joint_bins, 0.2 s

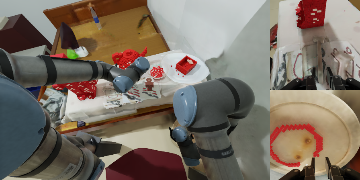R joints 119 -20 134 -210 -119 -102, 316 -218 -270, 31 -37 -87, 77 63 1, 24. L joints -103 -108 -122 -59 126 -119, 405 330 36, -11 63 -77, 99 17 0, 26. Camera 121 27 654, 42 25 -88, 27 -95 -14

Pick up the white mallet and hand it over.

128 128 128 128 128 128 71 129 127 126 132 128 129 75
